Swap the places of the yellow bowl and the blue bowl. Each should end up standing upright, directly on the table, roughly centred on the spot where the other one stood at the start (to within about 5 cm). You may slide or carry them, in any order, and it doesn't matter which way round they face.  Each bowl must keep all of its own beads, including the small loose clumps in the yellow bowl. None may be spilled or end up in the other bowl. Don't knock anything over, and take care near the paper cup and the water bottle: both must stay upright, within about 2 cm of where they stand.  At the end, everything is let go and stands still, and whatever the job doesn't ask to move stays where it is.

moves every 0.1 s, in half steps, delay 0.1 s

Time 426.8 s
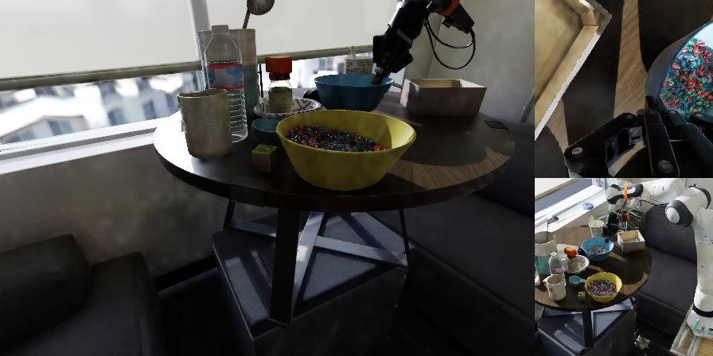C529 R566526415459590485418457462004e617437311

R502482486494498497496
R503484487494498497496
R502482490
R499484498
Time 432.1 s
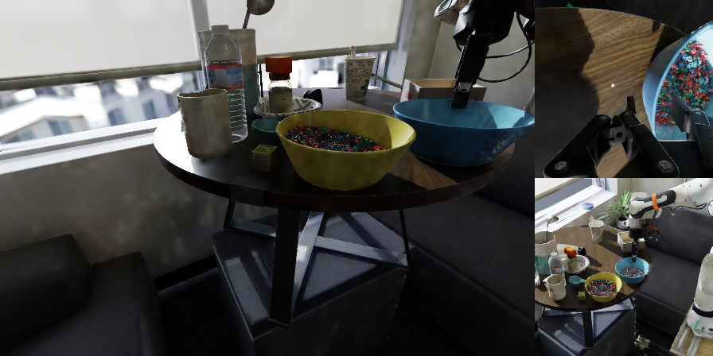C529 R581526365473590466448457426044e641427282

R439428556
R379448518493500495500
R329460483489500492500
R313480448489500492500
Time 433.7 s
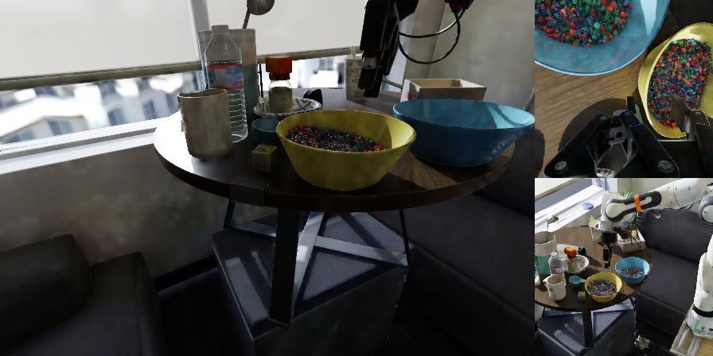C529 R538519353474590465448456427044e629427286

R495498503
R497498499
R499496498
R501498497
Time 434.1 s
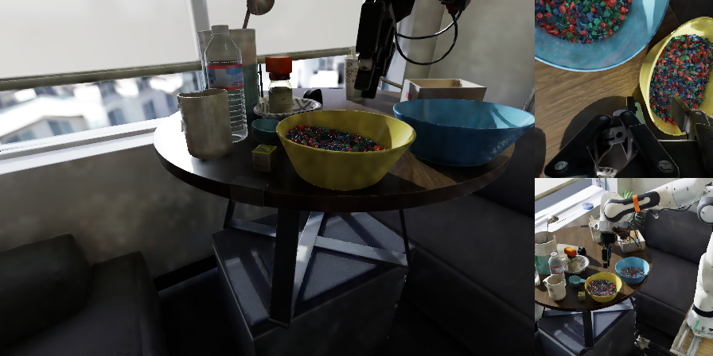C529 R537520353474590465447456427044e628427287

R503498496
R505498497
R505500497
R504500495
R503500496
R503500496
R495546482
R486592469
R485590472
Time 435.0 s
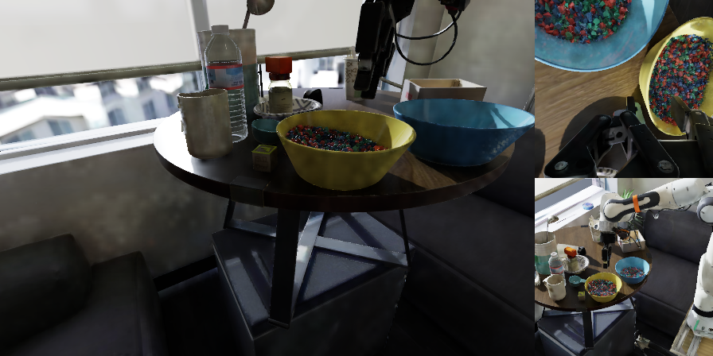C529 R537522352475590464447456428044e627427287

R488570481
R493538495504496503493
R494514501505496506493
R493504504505496506460
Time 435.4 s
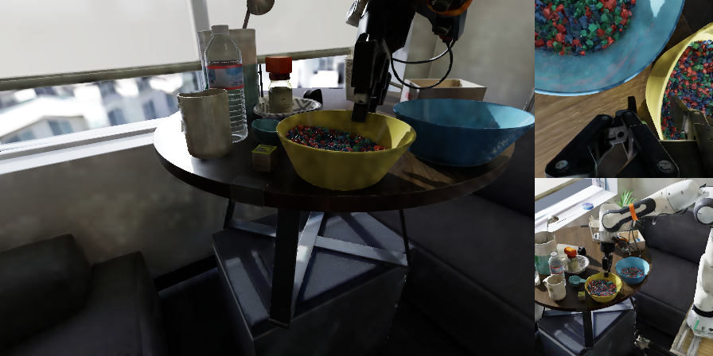C529 R536531349477590462446456429036e625428289

R493504504505498506463
R496504502505498504466
R499506498504498503476
R501504497501498502486
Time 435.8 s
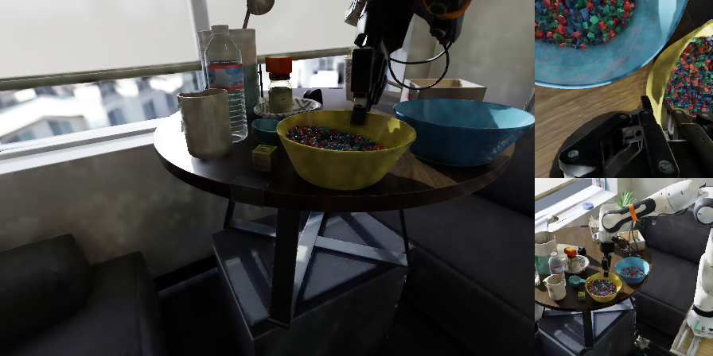C529 R535530349475590463448456427005e625428289

R507506501503500501495
R507500501500500500495
R506492499500500500495
R507470496
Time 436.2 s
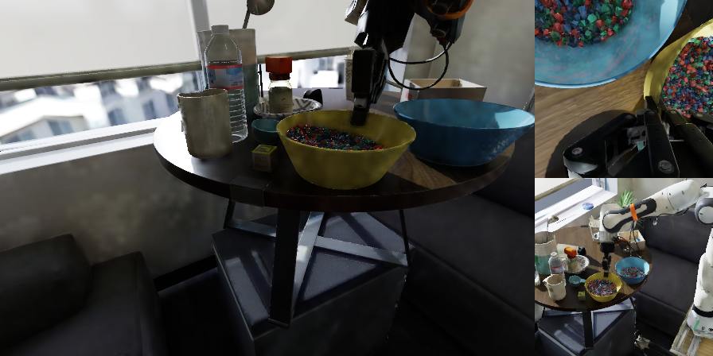C529 R535530349474590464448456427005e626428288

R509450495
R509450495
R506452495
R504458491
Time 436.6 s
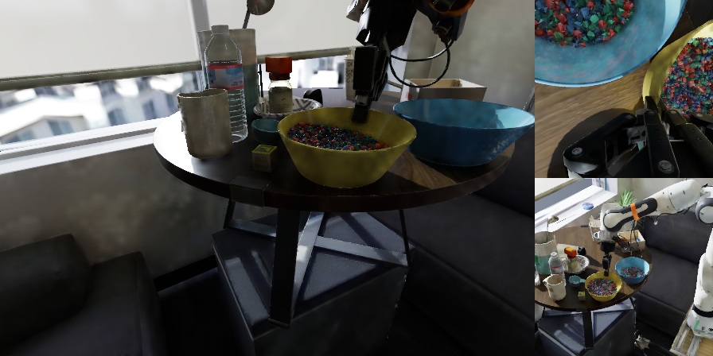C529 R535529350474590465449457426005e626428288

R503462489
R503464489
R503464489
R502466490
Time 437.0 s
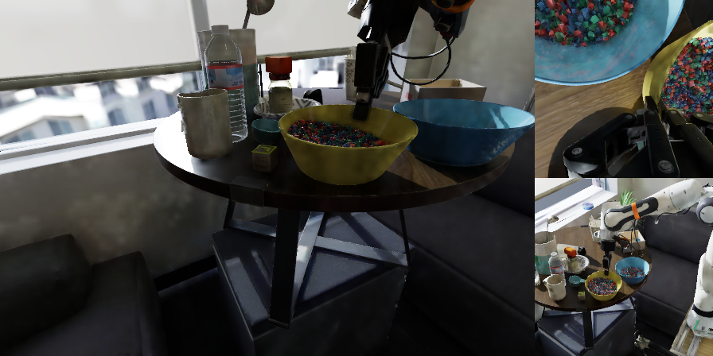C529 R536527349474590465449456426005e628427287

R501472493
R499482498
R496494502
R497504504
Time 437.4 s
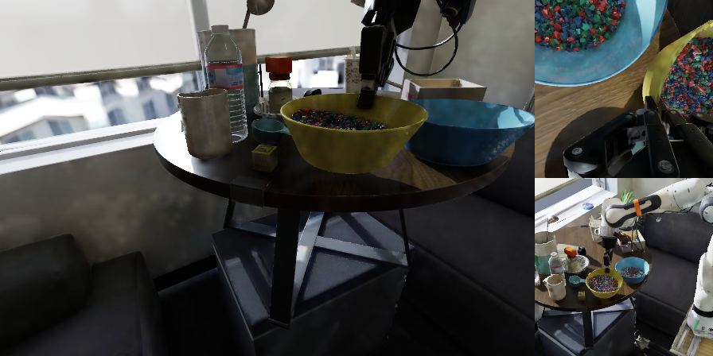C529 R536523348474590464449456427005e629427286

R497508504
R497508504
R497508504
R497506504
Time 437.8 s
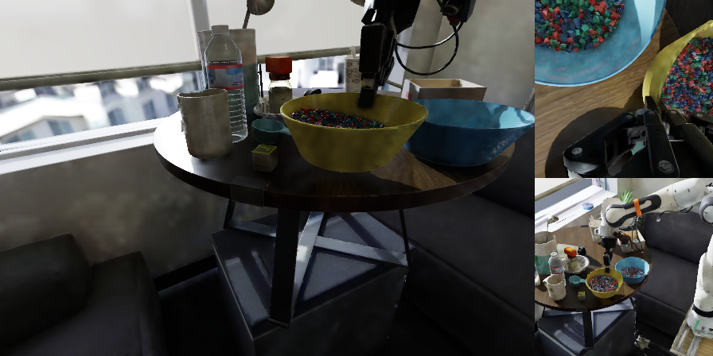C529 R536524348474590464448456427005e629427286

R496504505
R497502504
R497500504
hold
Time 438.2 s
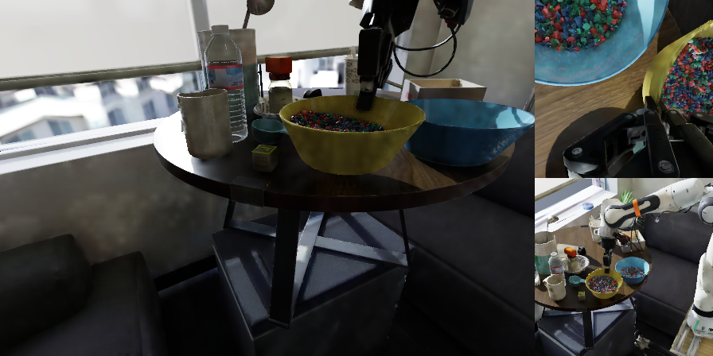C529 R536524349475590464448456427005e628427286

hold
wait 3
R508478532500504500495
R513456565500508500495
R532434610500516500495
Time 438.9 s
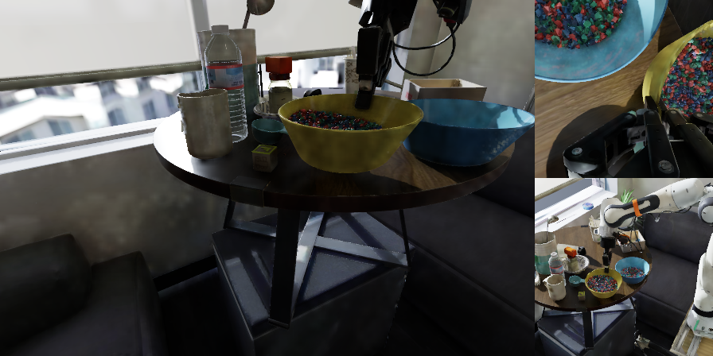C529 R536523351474590464448456427005e628427287

R547424642499520498495
R562442655499524498495
R569466656498526496495
R575500646498526496495
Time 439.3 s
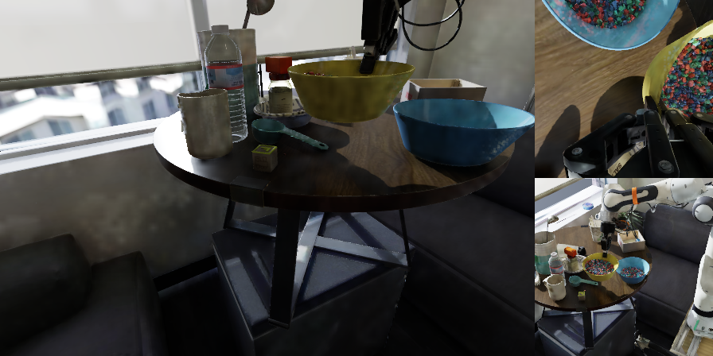C529 R545512372469590469440456433005e626428292

R579522635496524497495
R576532630496522497495
R575530628496520500495
R565532631496518502495
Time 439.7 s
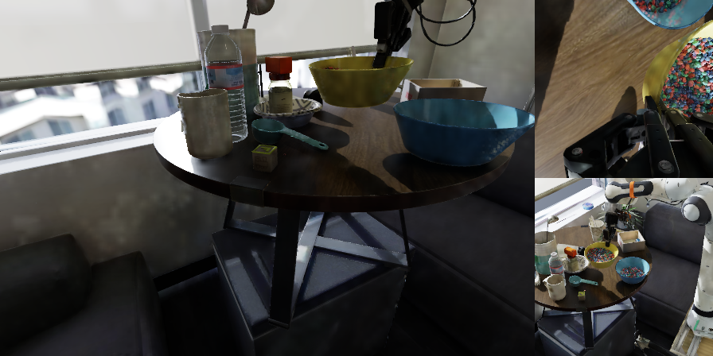C529 R558515392468591473430458443005e623431300

R560536633497518504495
R543556631497512504495
R530574628497506504495
R508576590
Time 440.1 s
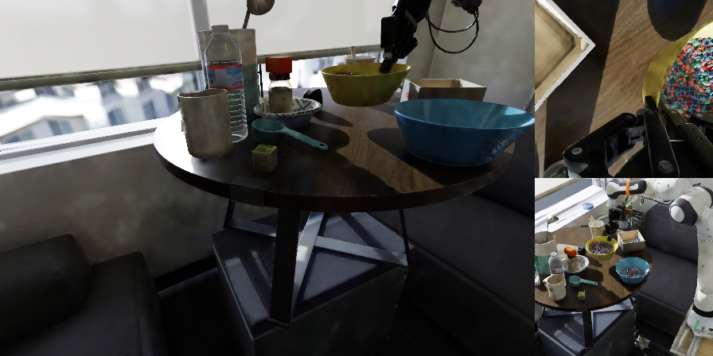C529 R568523412465590476425457450005e617437312

R494570553
R485546519
R484520499
R489504497
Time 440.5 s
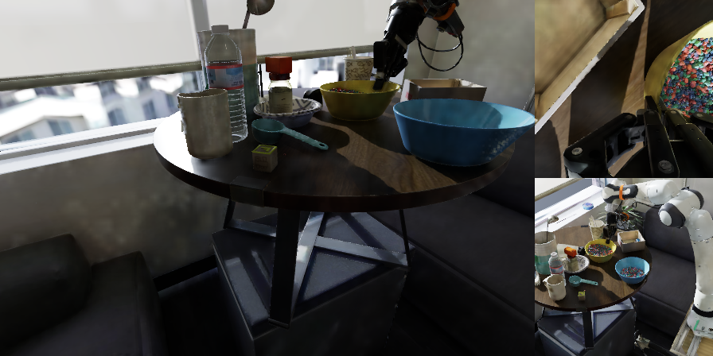C529 R567530416465590475425457450005e614442318

R493504495
R493506495
R493506495
R493506495
R495506494
R495506496501498502539
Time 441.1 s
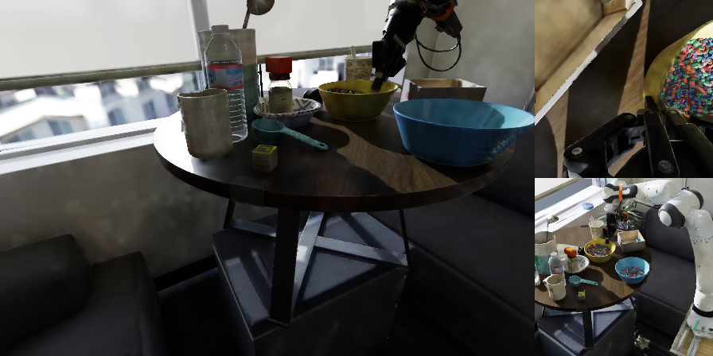C529 R567530416465590475425457450005e614442318

R498506496501500502539
R501506497501500502537
R505508497502500499528
R508508498501500497519
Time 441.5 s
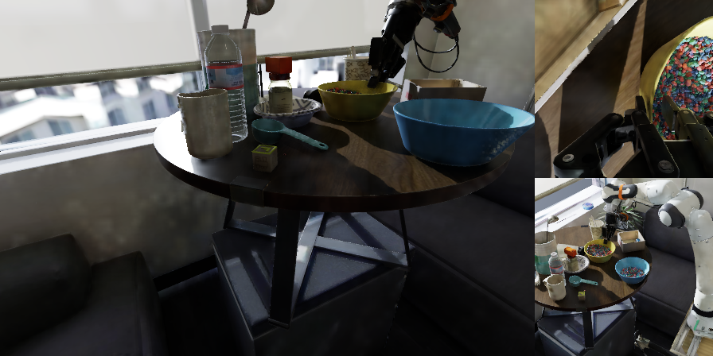C529 R566530416463589475426455449034e614442318

R508508498501500497510
R506506499
R507504501
R505502502
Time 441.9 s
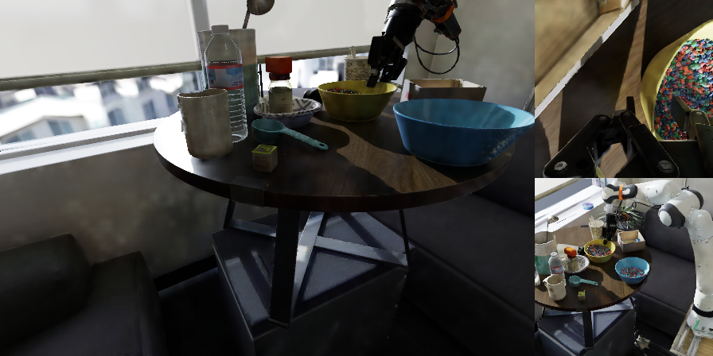C529 R566530415463589474426455449044e614442318

R505500502
hold
hold
hold
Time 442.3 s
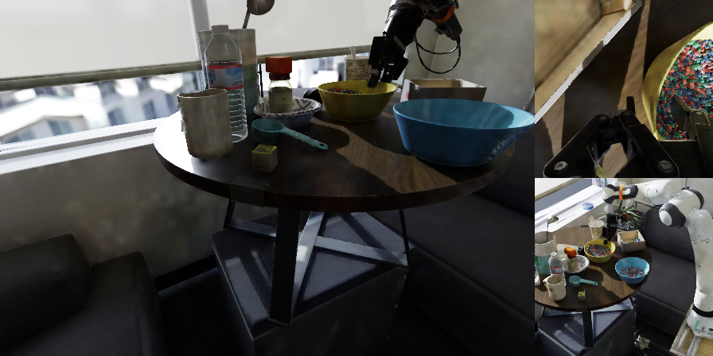C529 R567530416464590475426456449044e614442318

hold
R523454515
R548406532
R535354525500502500519
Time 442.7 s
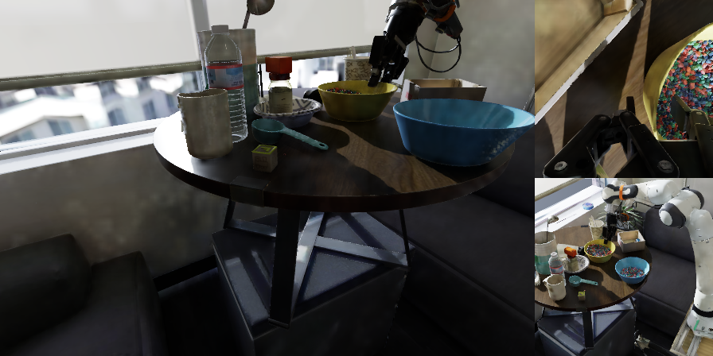C529 R568528417464590476426457448044e615441317

R516320510496502502519
R497356499496502500540
R489406492494502497532
R493460495493502495523
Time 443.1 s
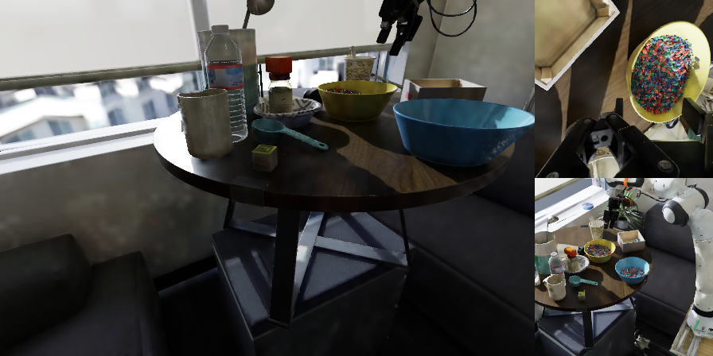C529 R570504418462590479427457447075e618439316

R494494497491502496514
R495506498491500496505
R496506500491502496500
R496504500491502496500
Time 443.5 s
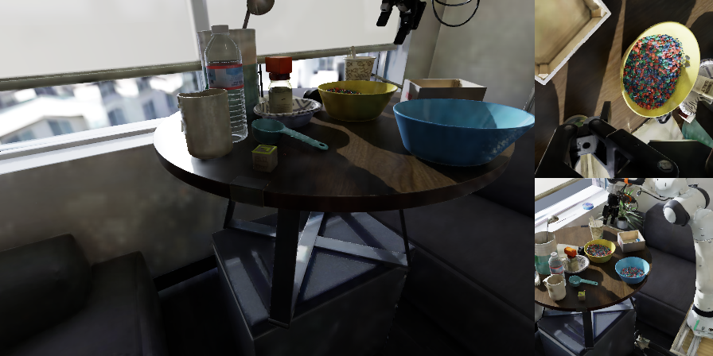C529 R570504418463590478427457447089e618439316

R497502499491502496500
R497500504494500497500
R498498505
R499498507
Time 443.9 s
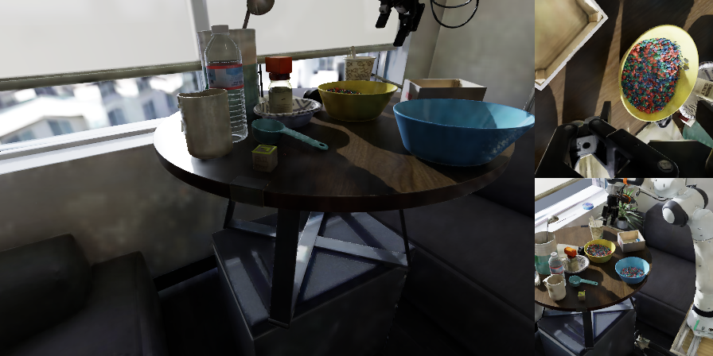C529 R569504417464590475426456449089e617440317

R501496506
R502496504
hold
hold
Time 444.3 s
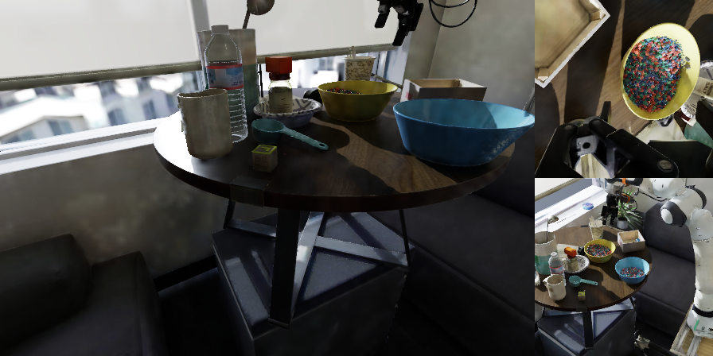C529 R570504418464590475426457449089e617441318

R498500496
R498500496
R498500496
hold
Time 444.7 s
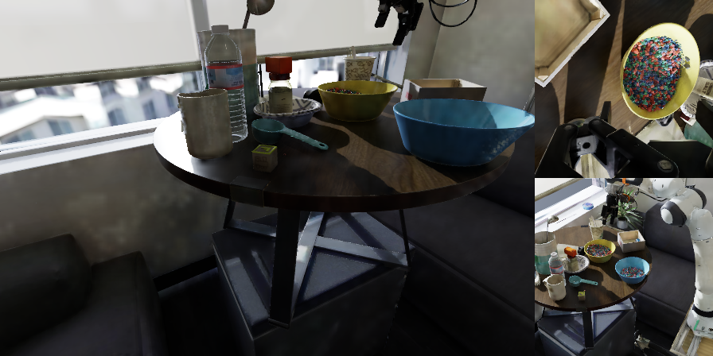C529 R570504418464590475426457449089e617441318

hold
hold
hold
hold
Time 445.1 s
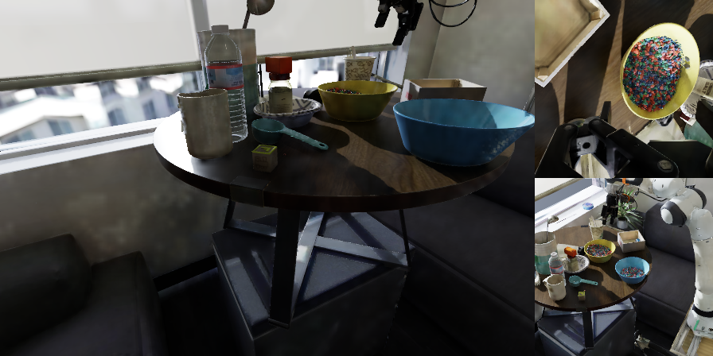C529 R569504418464590475426457449089e617441318

hold
hold
hold
hold
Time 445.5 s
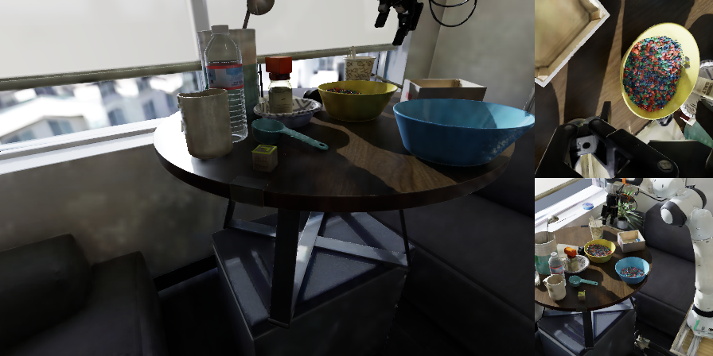C529 R569504418464590475426457449089e617441318

done
